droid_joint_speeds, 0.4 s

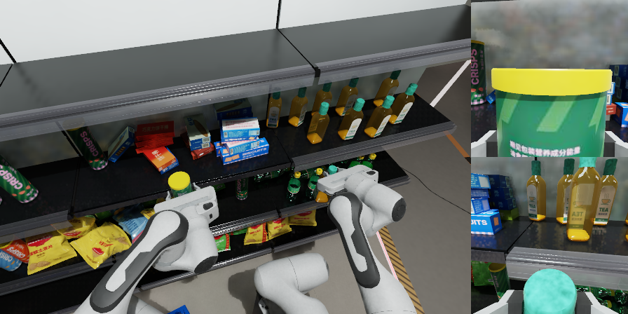R joints -3 -76 -51 -161 -6 146 -4, 268 -517 475, 90 11 -43, 12 -99 -2, 33. L joints -42 -57 -7 -162 87 130 -60, 315 43 520, 99 10 -12, 11 -99 1, 66. Camera -205 -1 1248, 63 -18 -75, -28 -96 -1

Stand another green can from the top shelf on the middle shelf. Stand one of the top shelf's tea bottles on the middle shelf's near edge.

[0.09, -0.02, -0.28, -0.03, -0.06, -0.06, -0.27, 0.65, -0.02, 0.28, -0.14, -0.01, 0.16, -0.02, -0.39, 0.23]
